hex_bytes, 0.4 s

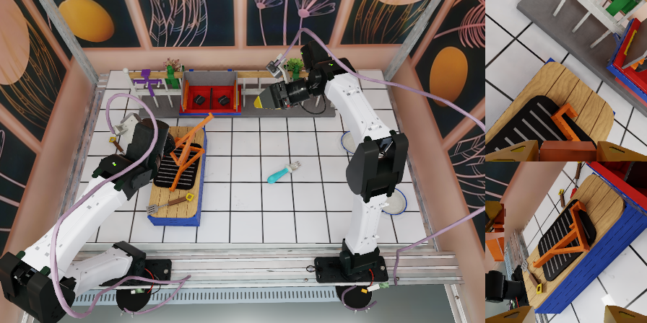R 48 686 559, -89 45 -3, 35 73 58, 36. L -233 716 462, -11 61 79, 77 -45 46, 26. Camera 945, 0 88 48, 100 0 0

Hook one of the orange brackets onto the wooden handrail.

8008008008008008009BA77A9C29F0622800912DD5
